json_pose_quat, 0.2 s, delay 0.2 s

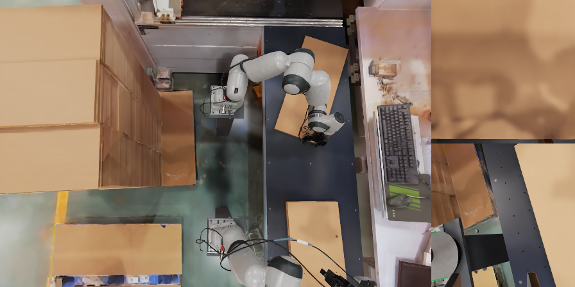R 426 -530 343, -44 37 -82, 81 -24 -54, 57. L 521 153 6, -7 -26 -96, 95 -33 1, 81. Camera -114 -91 1513, 0 15 -99, 100 2 0
{"right": {"position": [0.426, -0.530, 0.343], "rotation": [0.290, -0.782, -0.545, 0.081], "gripper": 0.057}, "left": {"position": [0.521, 0.153, 0.006], "rotation": [0.084, 0.807, 0.575, -0.105], "gripper": 0.081}}

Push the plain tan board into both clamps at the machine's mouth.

{"left": {"position": [0.545, 0.207, 0.003], "rotation": [0.075, 0.799, 0.588, -0.102], "gripper": 0.080}}
